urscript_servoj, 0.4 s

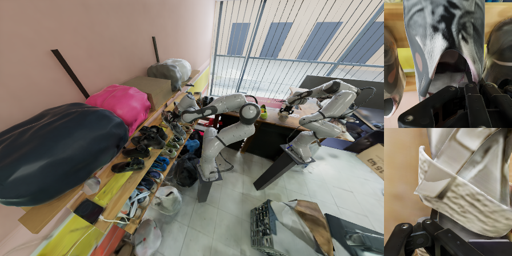R joints -60 31 29 -116 -23 140 -158, 502 -779 50, -3 1 -100, -62 -78 1, 82. L joints 72 -51 -41 -165 -23 152 -8, 317 765 314, 21 55 -81, -87 49 11, 6. Camera -481 698 968, 72 -13 -69, -18 -98 0
servoj([-1.0412, 0.5443, 0.5022, -2.0333, -0.4091, 2.4448, -2.7622]) # right
rq_move(21) # right
servoj([1.2504, -0.8896, -0.7124, -2.8740, -0.4045, 2.6588, -0.1405]) # left
rq_move(237) # left

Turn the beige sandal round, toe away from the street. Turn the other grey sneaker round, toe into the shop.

servoj([-1.0778, 0.6035, 0.5476, -1.9885, -0.4799, 2.4587, -2.6923]) # right
rq_move(137) # right
servoj([1.5622, -0.5552, -0.9341, -2.7443, -0.4015, 3.0568, -0.2367]) # left
rq_move(255) # left
